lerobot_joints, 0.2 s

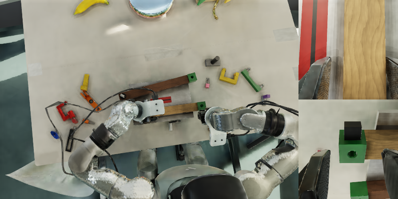R joints -95 -72 77 -35 -5 -19 80, 218 -102 134, 19 0 -98, -4 100 -1, 40. L joints -58 69 -53 -19 -42 37 -49, 246 70 84, 2 -58 -81, -100 -4 1, 42. Camera 176 101 833, 16 -2 -99, -10 -99 0
{"right_j1.pos": -95.3, "right_j2.pos": -72.4, "right_j3.pos": 76.7, "right_j4.pos": -35.4, "right_j5.pos": -5.4, "right_j6.pos": -18.6, "right_j7.pos": 80.1, "right_grip.pos": 49, "left_j1.pos": -58.2, "left_j2.pos": 68.7, "left_j3.pos": -53.2, "left_j4.pos": -18.9, "left_j5.pos": -41.6, "left_j6.pos": 37.1, "left_j7.pos": -48.8, "left_grip.pos": 51}

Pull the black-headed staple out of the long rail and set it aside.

{"right_j1.pos": -95.3, "right_j2.pos": -72.4, "right_j3.pos": 76.7, "right_j4.pos": -35.4, "right_j5.pos": -5.4, "right_j6.pos": -18.6, "right_j7.pos": 80.1, "right_grip.pos": 51, "left_j1.pos": -57.8, "left_j2.pos": 68.8, "left_j3.pos": -53.5, "left_j4.pos": -19.4, "left_j5.pos": -41.3, "left_j6.pos": 36.9, "left_j7.pos": -48.4, "left_grip.pos": 53}
